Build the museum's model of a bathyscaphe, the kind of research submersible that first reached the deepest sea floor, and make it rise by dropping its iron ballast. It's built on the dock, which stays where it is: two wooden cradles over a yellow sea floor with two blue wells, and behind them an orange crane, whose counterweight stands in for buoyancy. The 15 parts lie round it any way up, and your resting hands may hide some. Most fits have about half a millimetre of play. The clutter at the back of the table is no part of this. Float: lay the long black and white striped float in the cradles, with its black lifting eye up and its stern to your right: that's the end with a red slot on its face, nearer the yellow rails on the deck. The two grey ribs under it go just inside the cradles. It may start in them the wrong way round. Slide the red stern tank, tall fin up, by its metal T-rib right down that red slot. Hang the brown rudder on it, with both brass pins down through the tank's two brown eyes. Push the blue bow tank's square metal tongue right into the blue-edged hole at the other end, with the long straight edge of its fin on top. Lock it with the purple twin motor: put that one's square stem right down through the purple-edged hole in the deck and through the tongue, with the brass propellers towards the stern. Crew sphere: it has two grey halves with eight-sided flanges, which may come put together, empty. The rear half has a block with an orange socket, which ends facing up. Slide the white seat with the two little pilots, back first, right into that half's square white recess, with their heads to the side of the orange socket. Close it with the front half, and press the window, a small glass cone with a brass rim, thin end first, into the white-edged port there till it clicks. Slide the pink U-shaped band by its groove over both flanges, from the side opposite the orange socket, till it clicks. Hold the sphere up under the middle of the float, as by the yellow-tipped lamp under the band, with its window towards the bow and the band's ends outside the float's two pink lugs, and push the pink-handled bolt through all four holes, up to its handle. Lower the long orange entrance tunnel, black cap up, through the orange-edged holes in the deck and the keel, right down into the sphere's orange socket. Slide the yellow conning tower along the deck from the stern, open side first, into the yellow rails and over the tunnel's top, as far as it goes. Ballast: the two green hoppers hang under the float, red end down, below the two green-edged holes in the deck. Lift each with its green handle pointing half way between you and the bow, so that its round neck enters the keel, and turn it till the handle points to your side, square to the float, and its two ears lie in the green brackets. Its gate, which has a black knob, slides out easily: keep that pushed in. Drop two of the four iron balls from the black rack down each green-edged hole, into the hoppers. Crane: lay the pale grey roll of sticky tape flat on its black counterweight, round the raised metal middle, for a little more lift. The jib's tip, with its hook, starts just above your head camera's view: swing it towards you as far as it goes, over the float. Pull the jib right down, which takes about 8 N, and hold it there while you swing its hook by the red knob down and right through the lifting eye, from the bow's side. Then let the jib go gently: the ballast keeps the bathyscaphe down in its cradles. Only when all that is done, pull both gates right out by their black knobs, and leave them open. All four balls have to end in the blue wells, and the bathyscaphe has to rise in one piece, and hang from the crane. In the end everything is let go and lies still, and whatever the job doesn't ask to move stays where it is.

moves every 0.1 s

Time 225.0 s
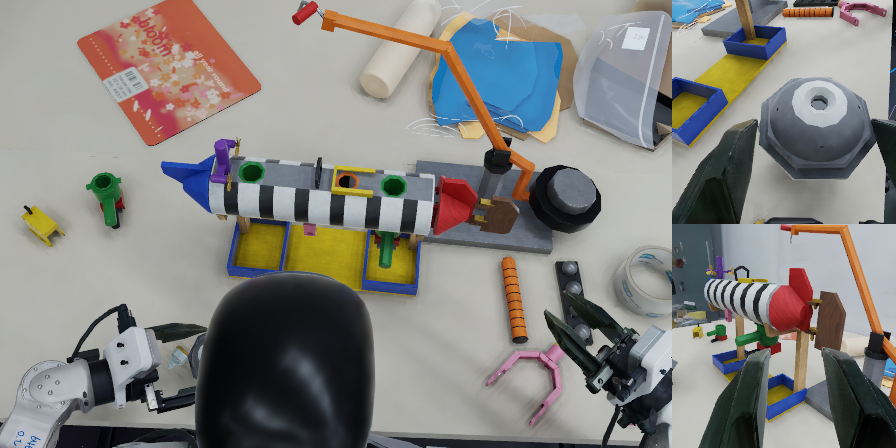C560 R560680326432479571572499569027e574674256 L470706320589530533532511406064e422679262

L510500506497504502500
L508500505495504504500
L508499506494505505500
L509498506494505506500
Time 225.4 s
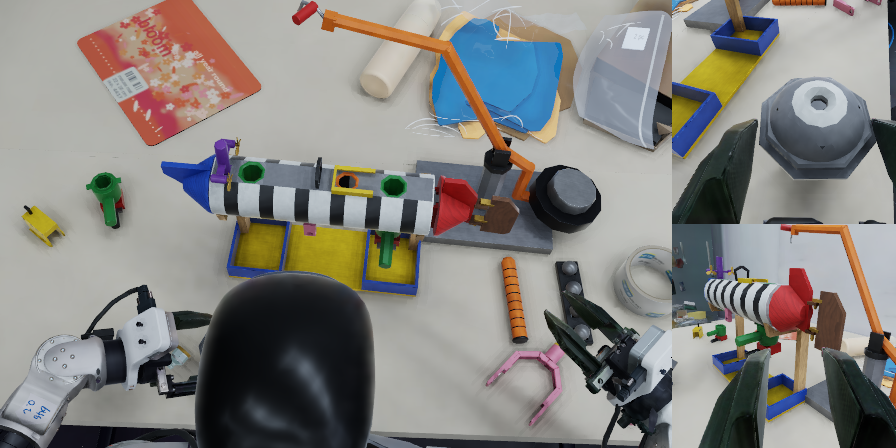C560 R560680326432479571572499569027e574674256 L473706322589538527525508404064e420677268

L508499505495504505500
L506500503496503504500
L505502503496503504500
L505505502494504506500
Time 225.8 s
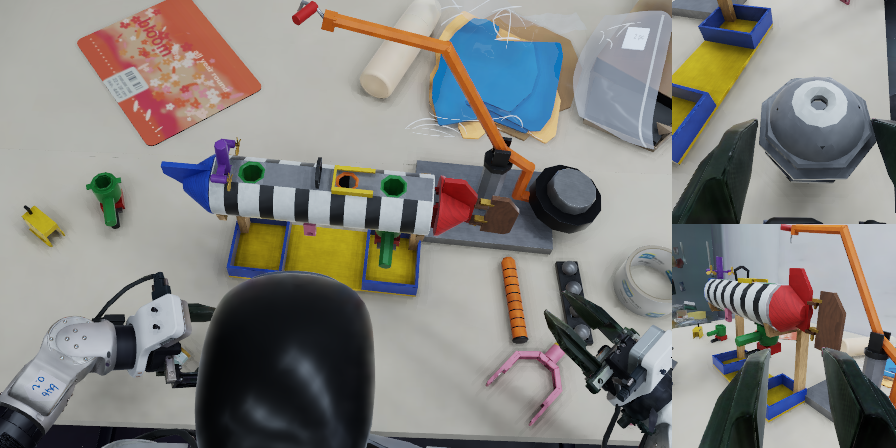C560 R560680326432479571572499569027e574674256 L474706324587545521521505402064e419676273

L504505503494504507500
L503504500496503504500
L502502499
hold
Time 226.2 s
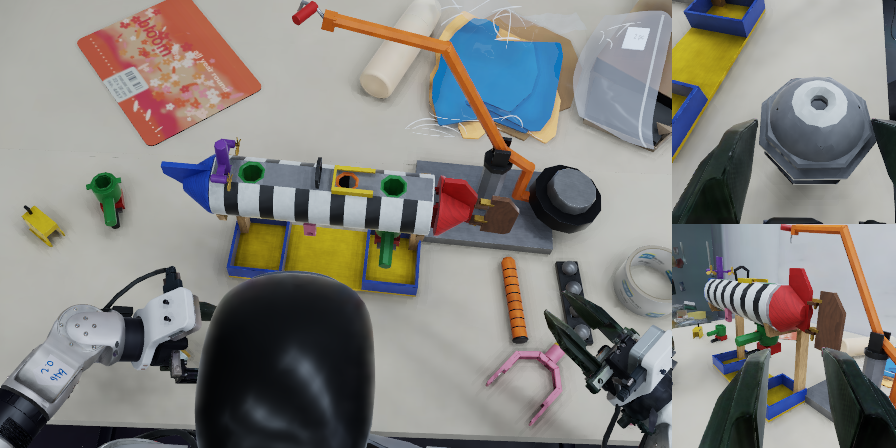C560 R560680326432479571572499569027e574674256 L475708324585550517518502402064e419675276

L501498501
L501498501
L501498501
L501498501
hold
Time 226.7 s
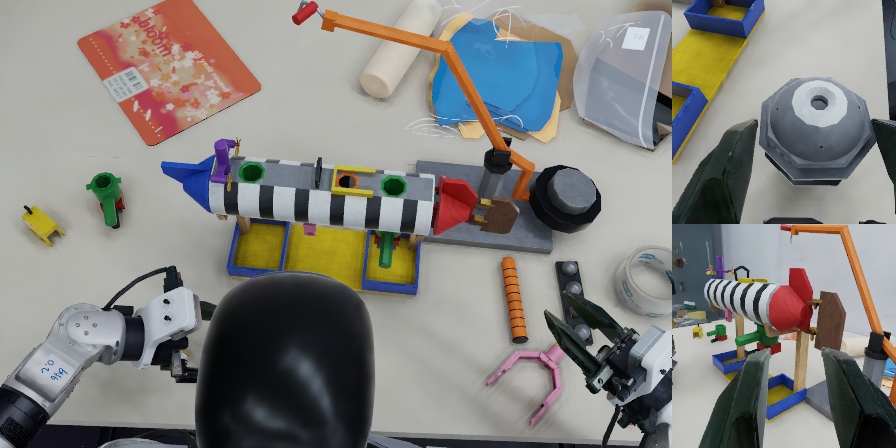C560 R560680326432479571572499569027e574674256 L475707324585550516518502402064e419675276

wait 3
L500501500
L500502500
L499503500
L499504501
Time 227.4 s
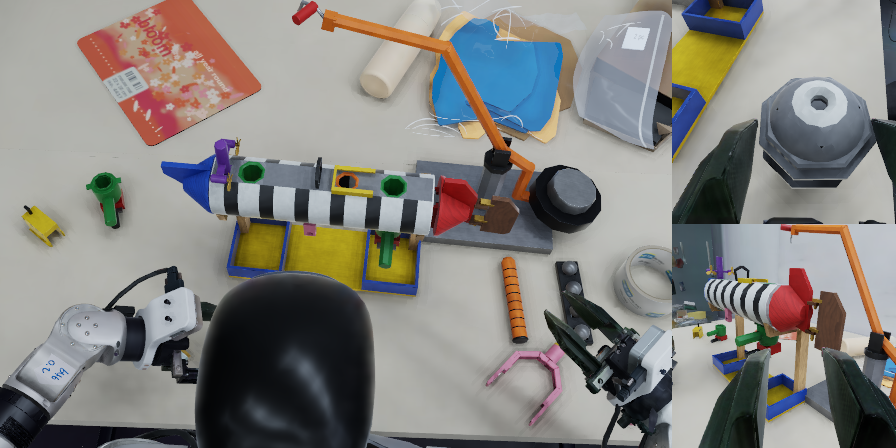C560 R560680326432479571572499569027e574674256 L475707324585550516517501402064e419675276

L499505501
L499505501
L498504501
L498504501
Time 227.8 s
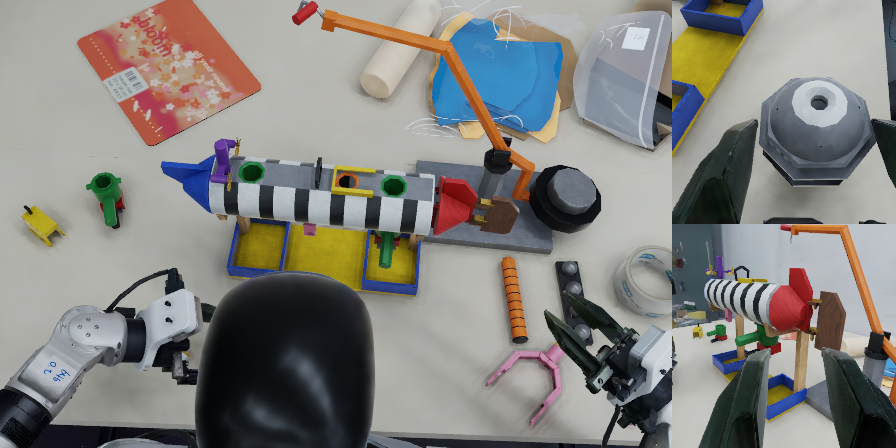C560 R560680326432479571572499569027e574674256 L475709324585550516518502402064e419676276

L499504501
L499504500
L499504500
L499504501
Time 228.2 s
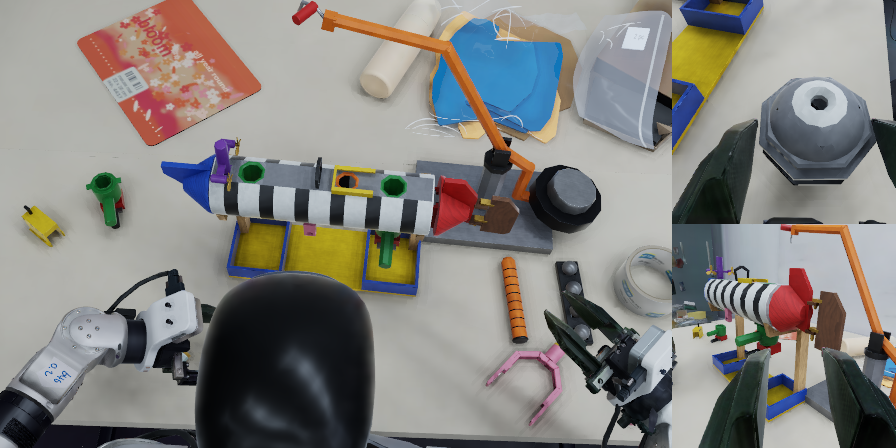C560 R560680326432479571572499569027e574674256 L475709324585550516517502402064e420676276

L499505500
L499505501
L499504500
L499504500
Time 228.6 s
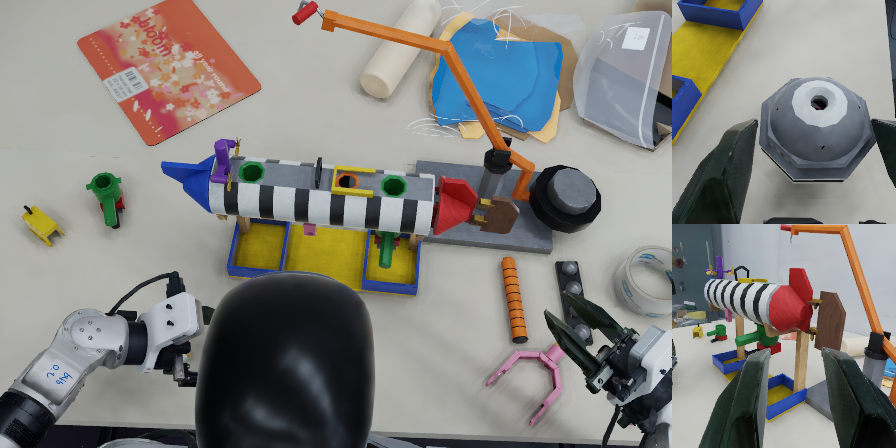C560 R560680326432479571572499569027e574674256 L475711324585550516518502402064e420677276

L499504500
L499505500
L499504501
L499502501
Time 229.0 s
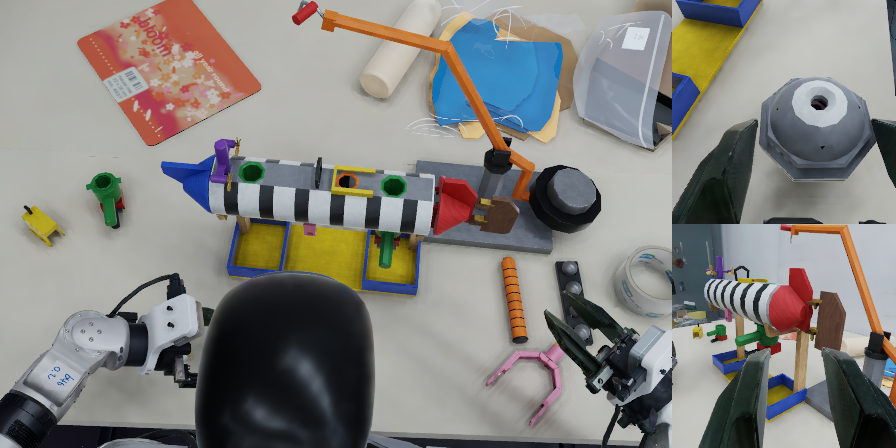C560 R560680326432479571572499569027e574674256 L475712324585550516518502402064e420678276

hold
hold
hold
hold
hold
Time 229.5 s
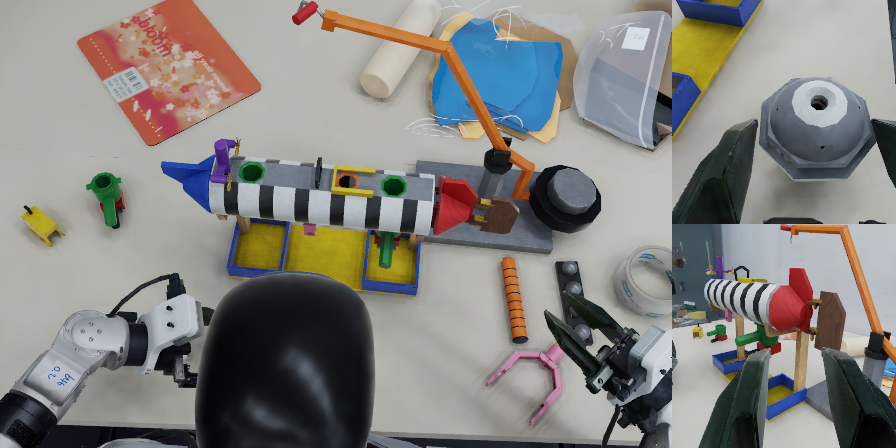C560 R560680326432479571572499569027e574674256 L475712324585550516518502402064e420678276

hold
hold
L500500500499500500514
L500500500499500500514
L500500500500500500508
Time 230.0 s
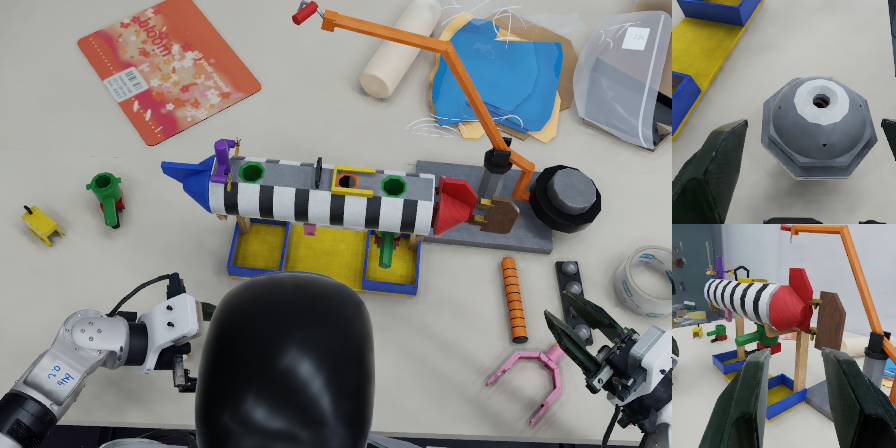C560 R560680326432479571572499569027e574674256 L475712324585550516518502402076e420678276

hold
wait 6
L486495498
L473489498499500500500
L474488500
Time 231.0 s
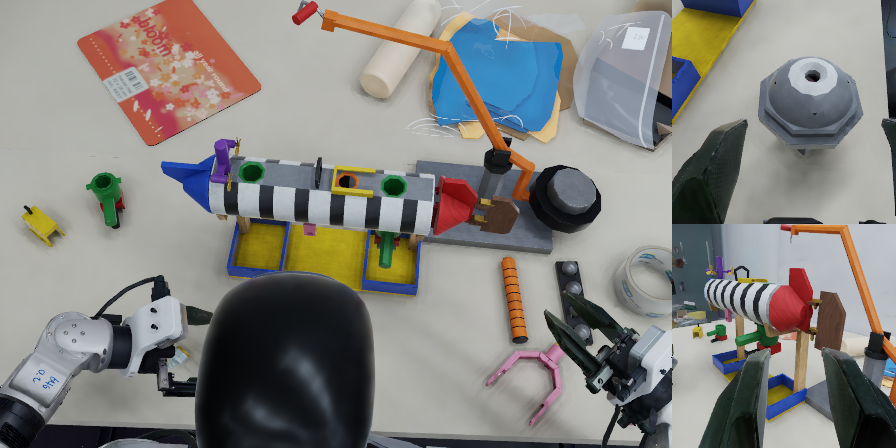C560 R560680326432479571572499569027e574674256 L470711323585550515517500402076e419676275

L475496511496500503500
L472507517491499505500
L471513518488498506500
L471517518486497511500
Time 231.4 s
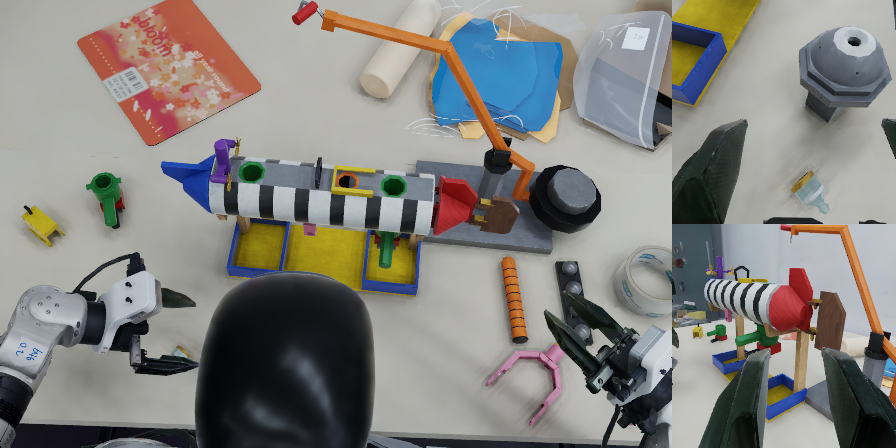C560 R560680326432479571572499569027e574674256 L461711329582556511517494402076e420675281

L472518522487497516500
L476514524488495520494
L480510523488493521494
L491505518486492518488
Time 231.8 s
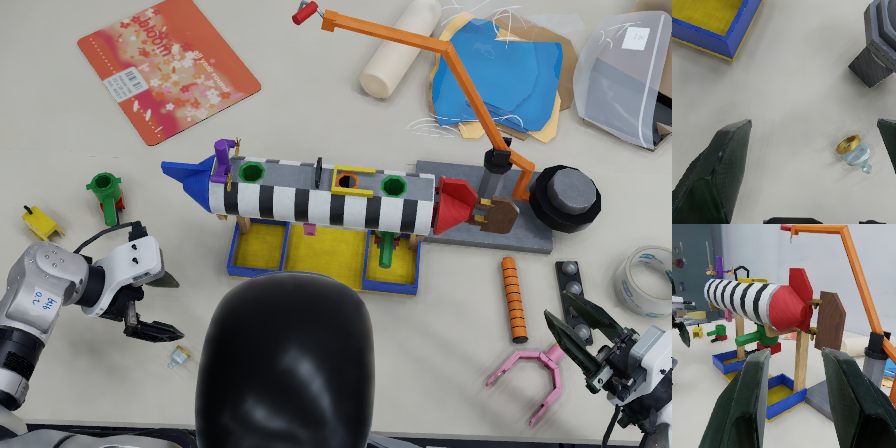C560 R560680326432479571572499569027e574674256 L456714339568573507523487404069e421674291

L499501515483489514488
L503504500483486511488
L501506490486483511488
L499506483491483513488
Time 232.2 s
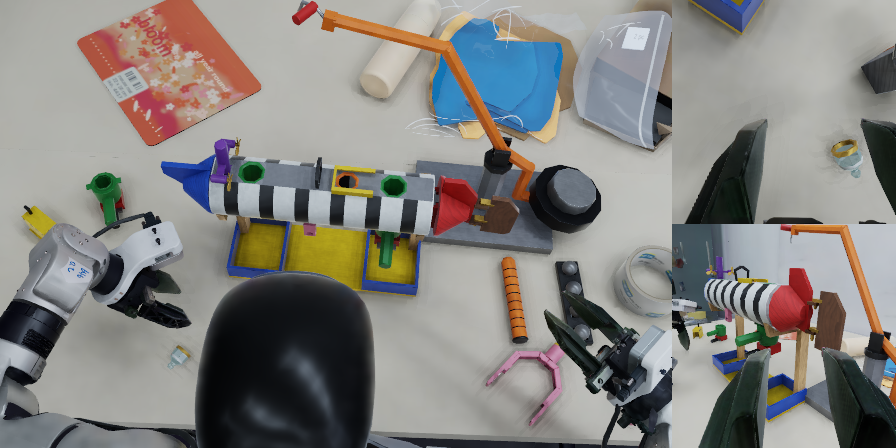C560 R560680326432479571572499569027e574674256 L457715338556583502541474412050e423673296

L498503484495483515490
L497502485499484516495
L496502486501485517500
L495500492502490511500
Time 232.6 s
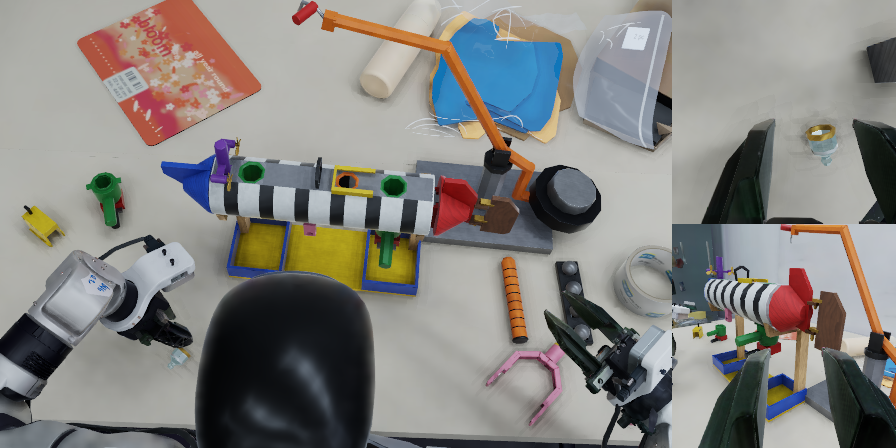C560 R560680326432479571572499569027e574674256 L457717333541591508559480422043e422673293

L496499493502491510500e500501499
L495500494502490511500e502504501
L497500491501491510500
L497499495501494507500
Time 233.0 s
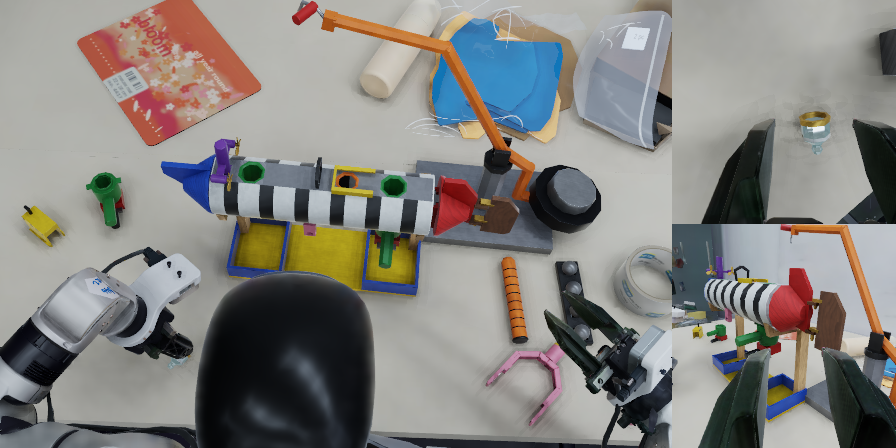C560 R560680326432479571572499569027e574674256 L456719329528595513569490429043e422674293

L497498495501495507500
L497499496502494508500
L498501492500493508500
L499501490500493507500
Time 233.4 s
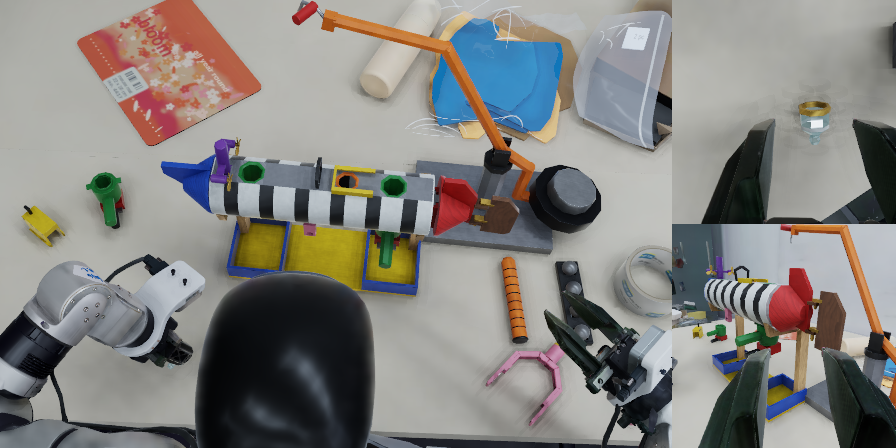C560 R560680326432479571572499569027e574674256 L455719328517597517575498434043e422672294

L498499494500496505500
L500499497
Le498491500
L499499502e498491500
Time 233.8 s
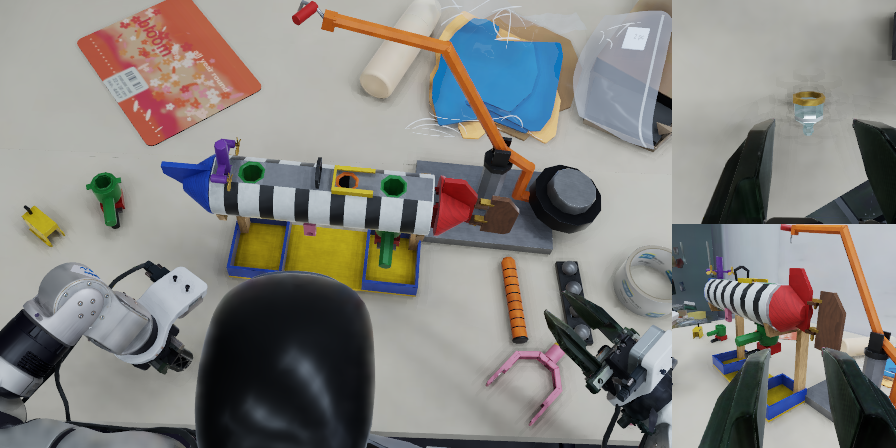C560 R560680326432479571572499569027e574674256 L455719326514598517577500436043e421671293

L499499502
L499500502
L498499502
L498499502
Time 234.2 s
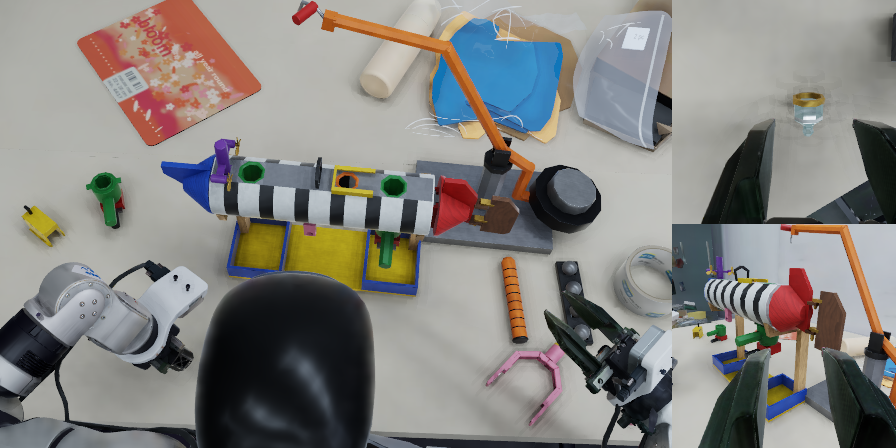C560 R560680326432479571572499569027e574674256 L455719326514597517576500436043e421669293

L498499501
hold
hold
hold
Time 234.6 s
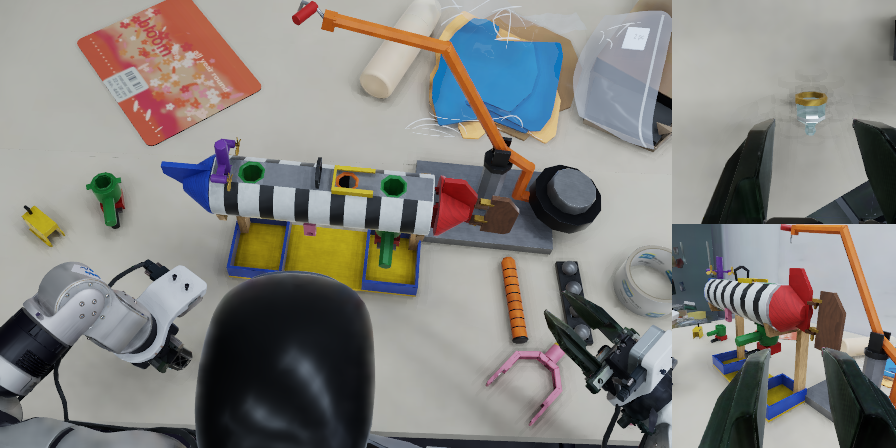C560 R560680326432479571572499569027e574674256 L455719326514598517577501436043e421669293

hold
L501504501
L501508502500499501500
L502511502
L502512501e500498501
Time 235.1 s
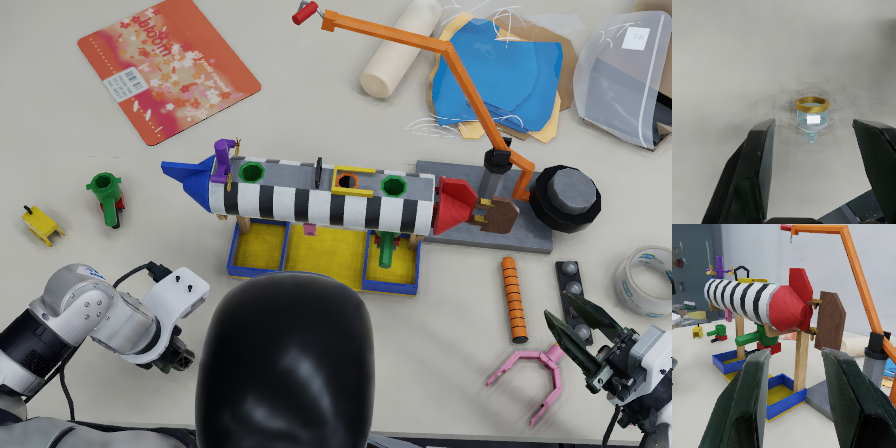C560 R560680326432479571572499569027e574674256 L455721327513598518577501436043e422670294

L502511502e499495500
L501507500
L503507499
L502507500
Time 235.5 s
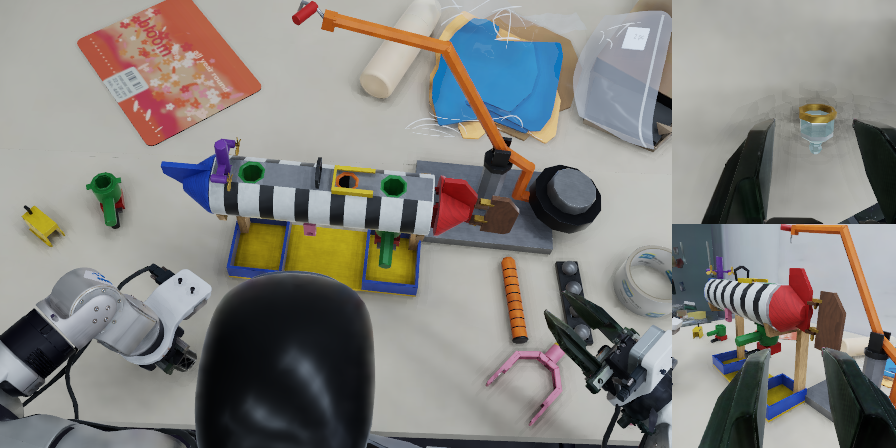C560 R560680326432479571572499569027e574674256 L455724327512598518577501437043e421669294

L502508501
L502509500e500499500
L501506500e500497500
L501503499
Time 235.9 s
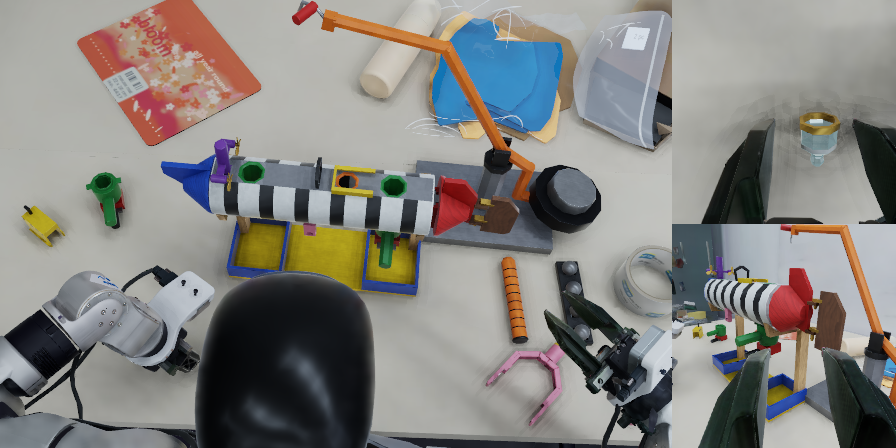C560 R560680326432479571572499569027e574674256 L456726328513598518577502436043e422669295

hold
hold
hold
L500500500500500499494
L500500500500500499494
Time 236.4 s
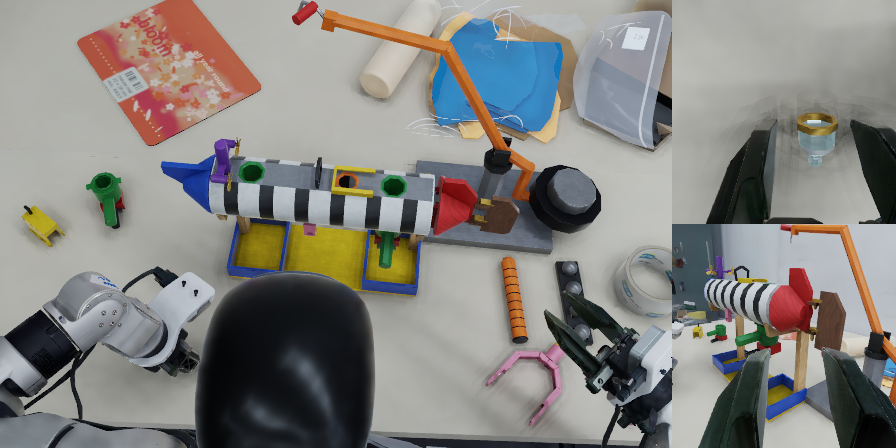C560 R560680326432479571572499569027e574674256 L456726328513598517577501437039e422669295

L500500500501500500488
L501500500501500500488
L501500500500500500488
L501500499500500500488
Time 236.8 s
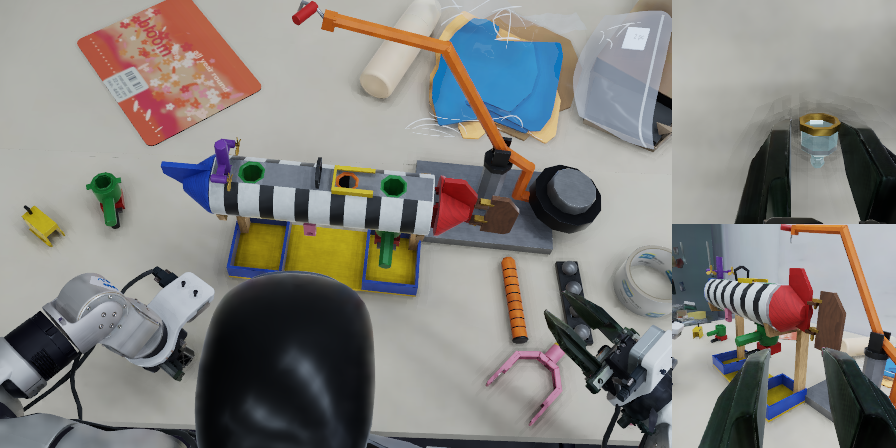C560 R560680326432479571572499569027e574674256 L456726328513597518577502437023e422669294

L501500499499500500488
L501500500500500499489
L501500500500501499494
L500500501500500500494
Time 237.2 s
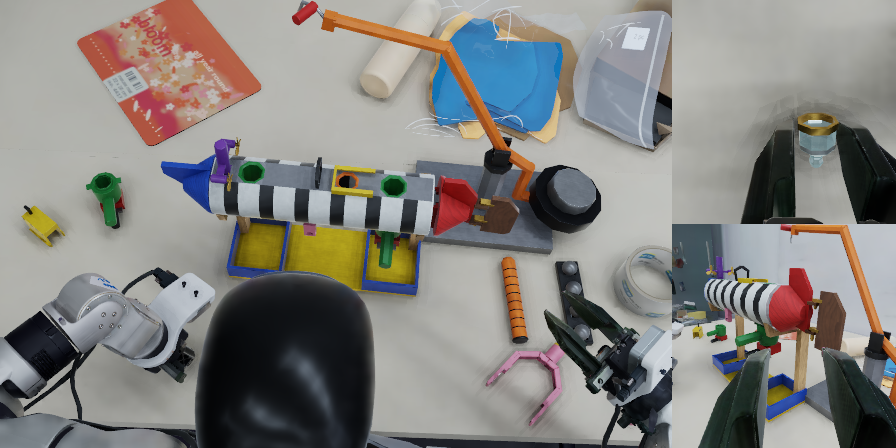C560 R560680326432479571572499569027e574674256 L457726328514597517577500436021e422669294

L499500501500500501494
L499500500500500501504
hold
hold
L502487501
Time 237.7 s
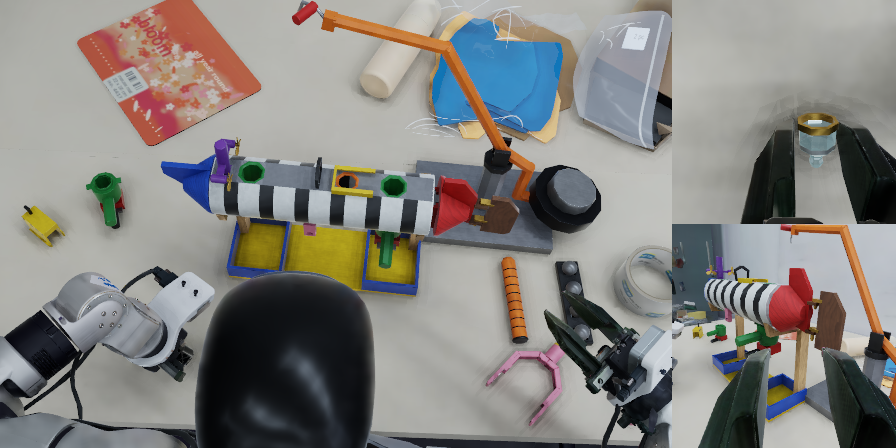C560 R560680326432479571572499569027e574674256 L456726328513598518577502436021e422669295

L504474504500500499500
L509474513504499492500
L512483520508497486500
L515489527513496484500
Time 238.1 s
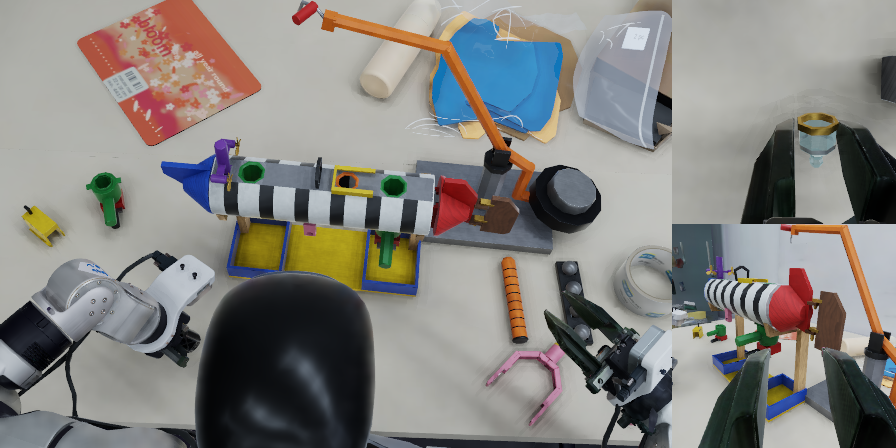C560 R560680326432479571572499569027e574674256 L460719332523595522578495437021e421667294

L515489531516495484500
L515489529518496485500e496500489
L514489526519496485500
L513487522520497487500
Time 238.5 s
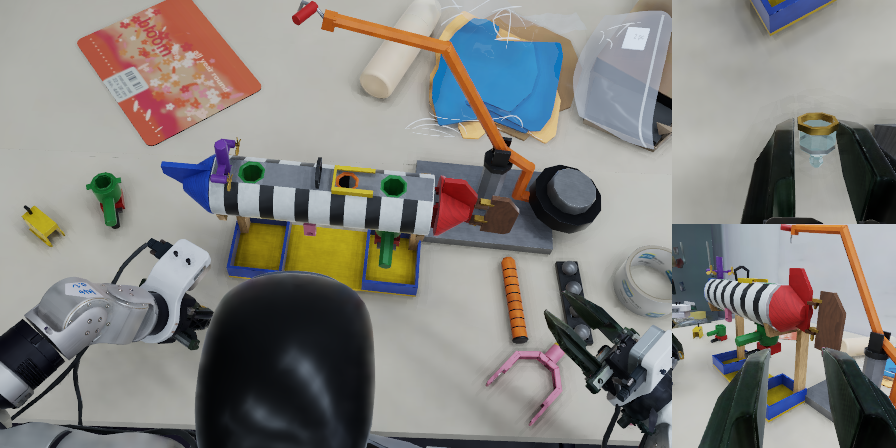C560 R560680326432479571572499569027e574674256 L464718339536585537580492441021e420668291

L512487517521497487500
L509483515523497489500
L507481511524497490500
L505478507525498491500
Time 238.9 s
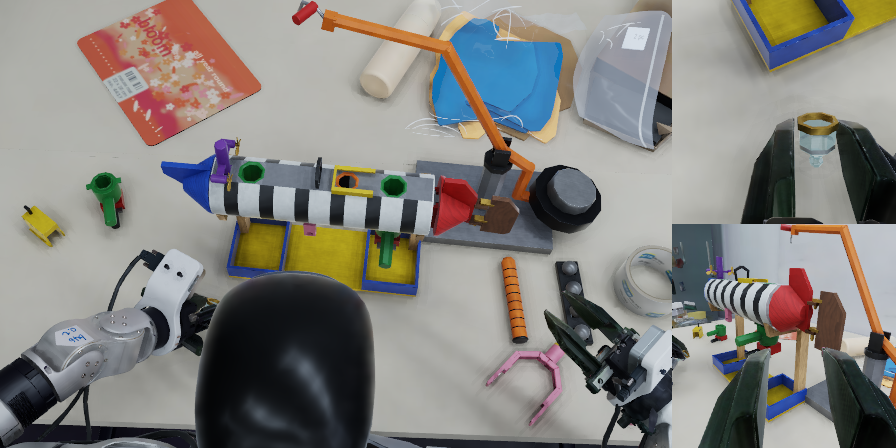C560 R560680326432479571572499569027e574674256 L467716341546568558583492444021e418669282

L503476504526499492500
L500473499527500493500
L498470495527501494500
L496464490526503494500
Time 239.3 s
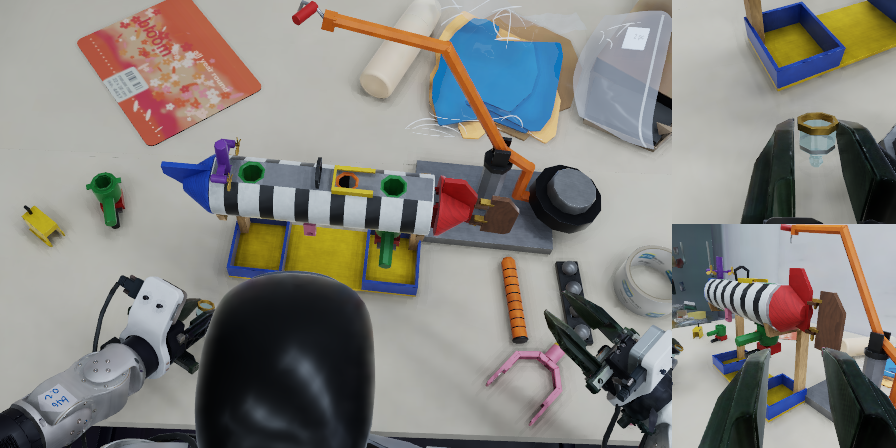C560 R560680326432479571572499569027e574674256 L465711338548547574584499446021e418667273

L495458488527505494500
L502457488525506490500e503501472
L507460489523505487500e506513473
L515473486520503486500
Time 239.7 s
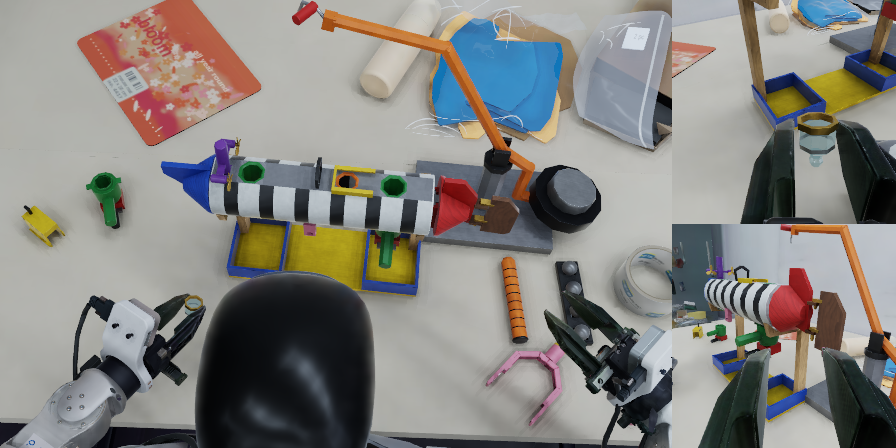C560 R560680326432479571572499569027e574674256 L465699334555518582583503444021e419668264

L520487482517502487500
L517497485510502492500
L517502484508502494500
L516502485508501494500
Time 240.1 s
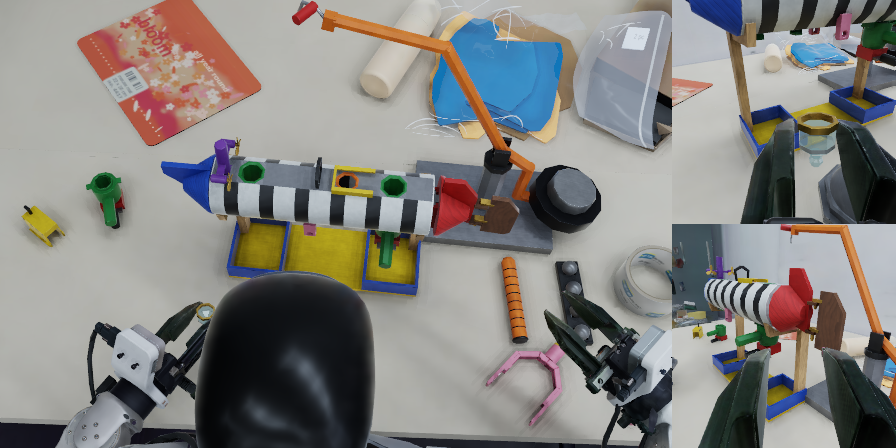C560 R560680326432479571572499569027e574674256 L469696331555499583583502445021e423678258

L516501485509501493500
L514502486507502495500
L513504489504502497500
L512504492503501498500
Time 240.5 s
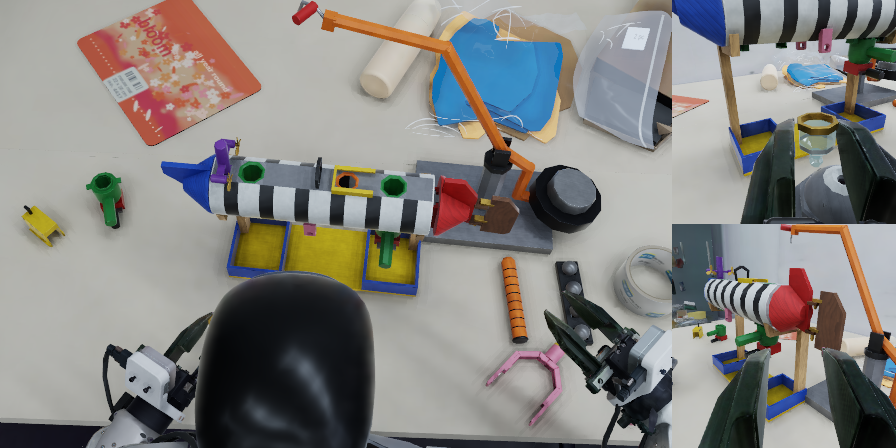C560 R560680326432479571572499569027e574674256 L473697328555489583583502445021e428684255

L511504494
L511504494502501498500
L511504494502501497500
L510504494502501497500
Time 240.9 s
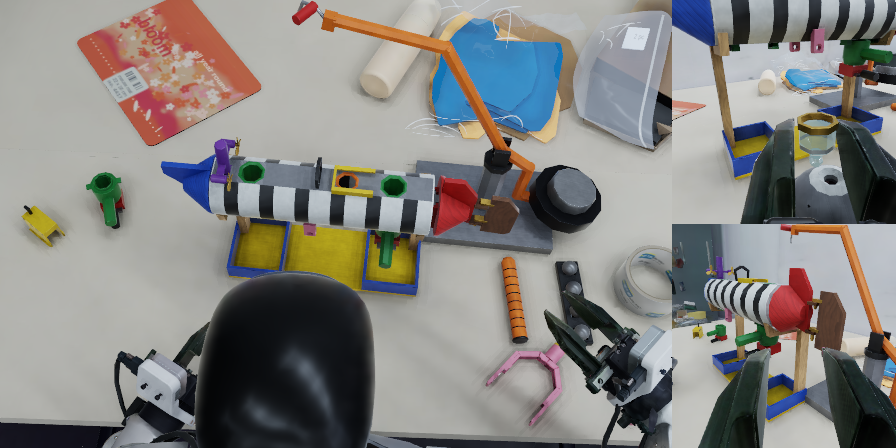C560 R560680326432479571572499569027e574674256 L475698327554485583584503446021e430688255

L508503494
L506502494
L505500495
L504499496
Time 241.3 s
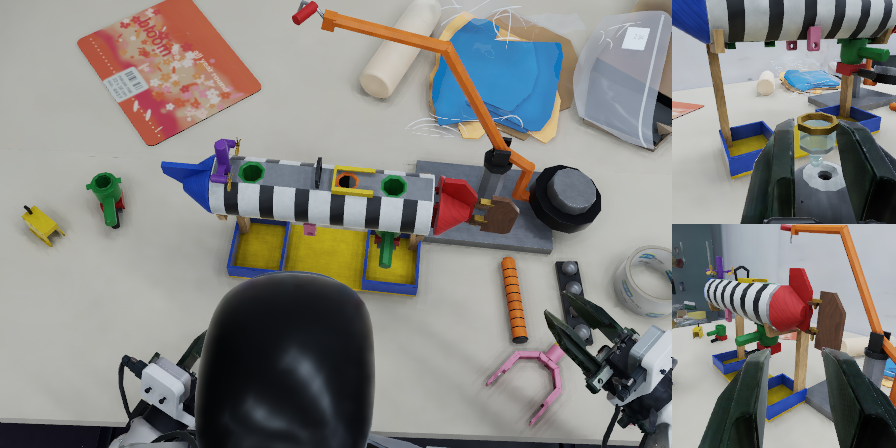C560 R560680326432479571572499569027e574674256 L476699327554484582584503445021e431689255

L504499496
L504499496
L504499497
L503499497
L501500498
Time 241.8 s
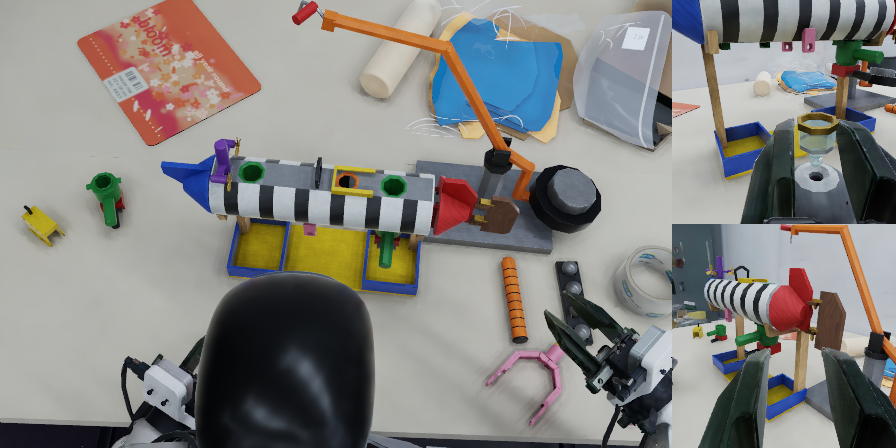C560 R560680326432479571572499569027e574674256 L477699326555484582583502445021e431689255

hold
hold
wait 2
L500501500498500501500
L500503501497500502500
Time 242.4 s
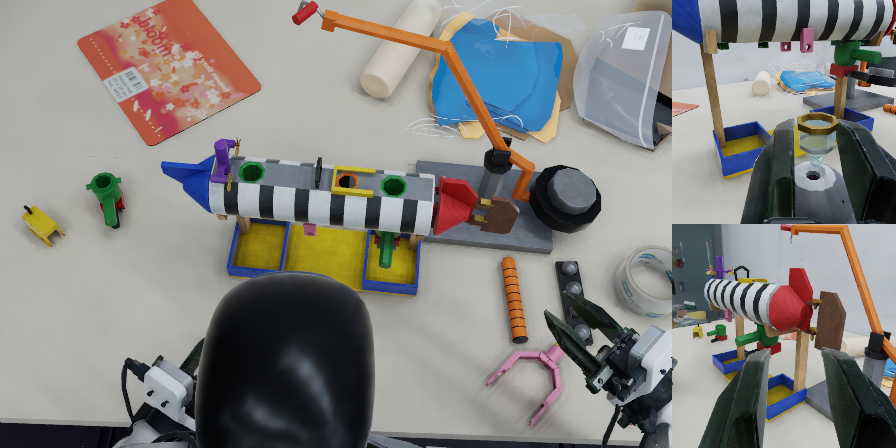C560 R560680326432479571572499569027e574674256 L477699326555485582583502444021e431689254

L500503501
L499503501
L499503501
L499503501
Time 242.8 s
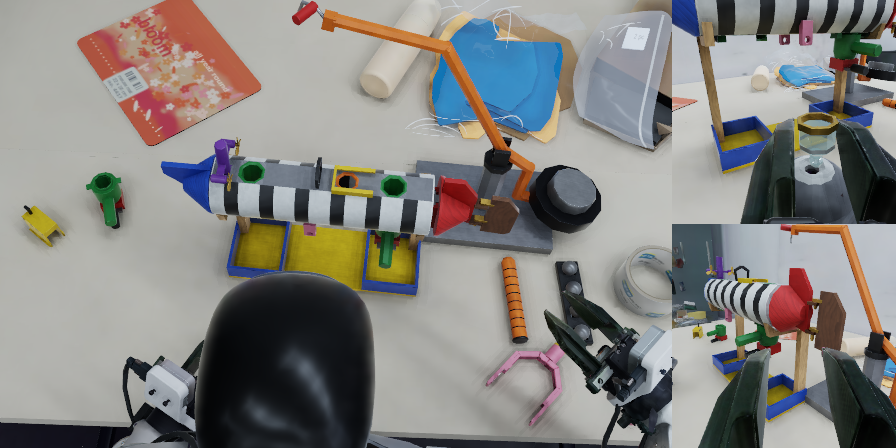C560 R560680326432479571572499569027e574674256 L477700326556487582583502444021e431688254

L499503501
L499503501
L500503501
L500503501
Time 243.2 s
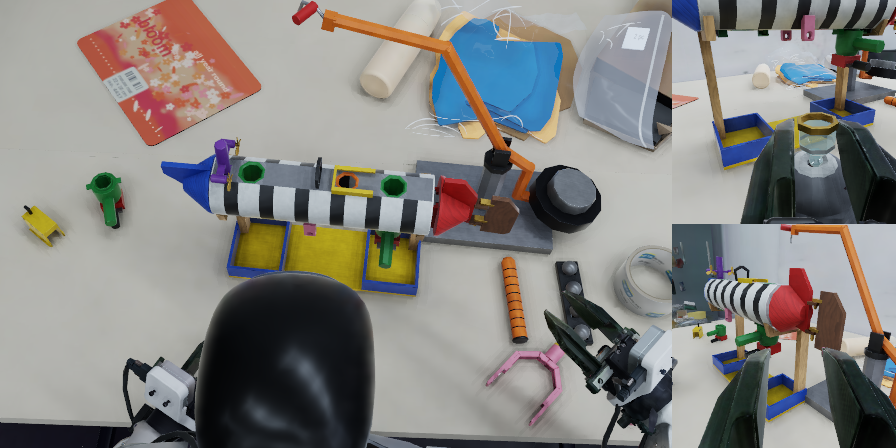C560 R560680326432479571572499569027e574674256 L477701326555487582583502444021e431689254

L500503500
L500503500
L500503500
L500503501
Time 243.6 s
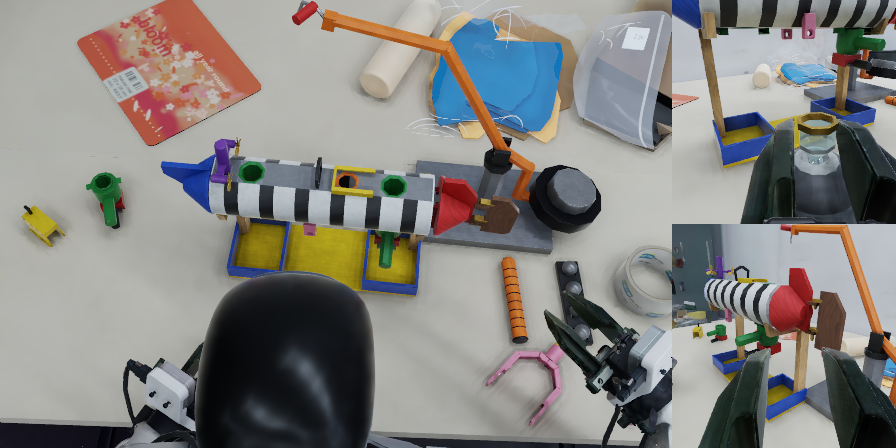C560 R560680326432479571572499569027e574674256 L477702326555486582583502445021e432689254

L500503500
L500503500
L500503500
L500504501
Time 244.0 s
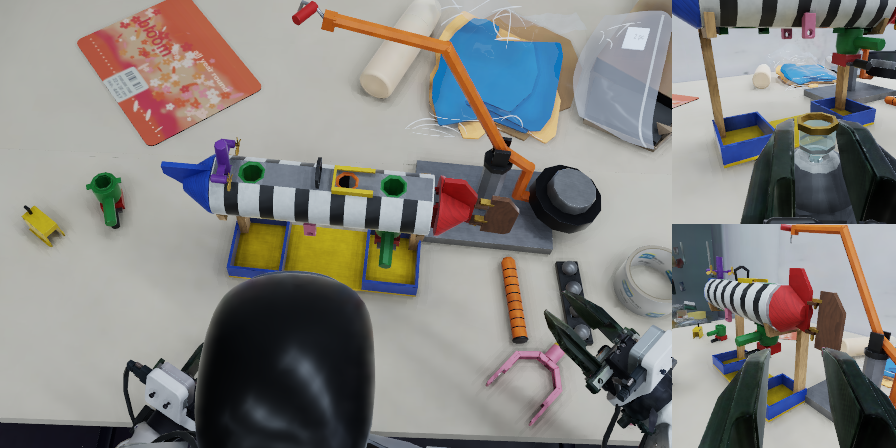C560 R560680326432479571572499569027e574674256 L477702326555486582583502444021e432690255

L500504501
L500503500
L500502500
L500502500
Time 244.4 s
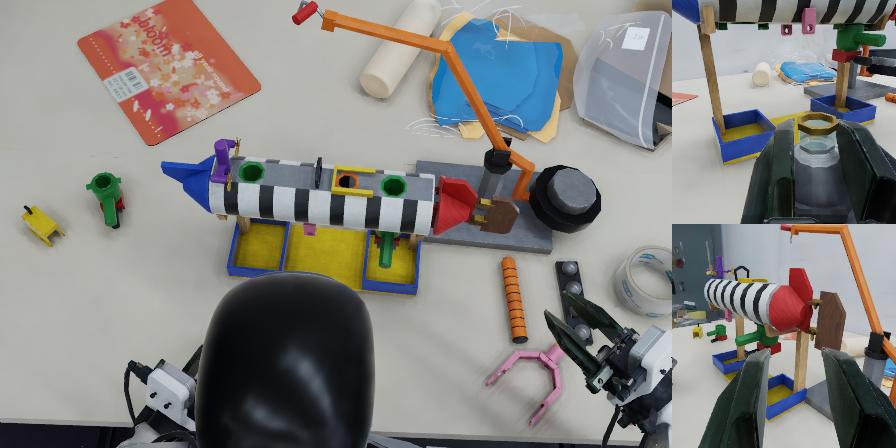C560 R560680326432479571572499569027e574674256 L477703326555486582583502444021e432690255

hold
hold
hold
hold
hold
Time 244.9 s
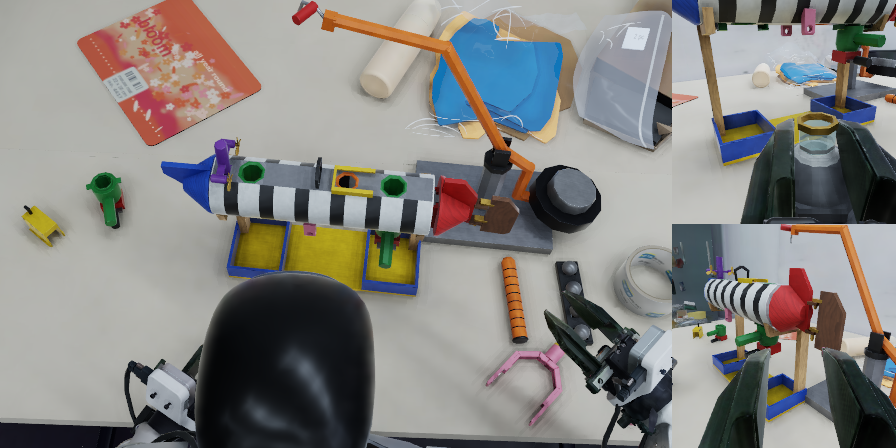C560 R560680326432479571572499569027e574674256 L477703326555486582583502444021e432690255

hold
L500501500500500500514
L500501500500500500513
L500500500500500500508
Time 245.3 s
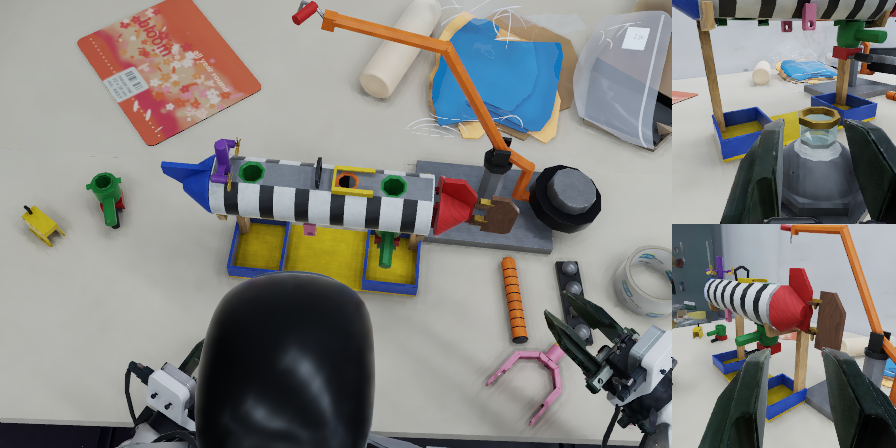C560 R560680326432479571572499569027e574674256 L477704326555487582583502444033e433690255

hold
L501498500
L501498500
hold
hold
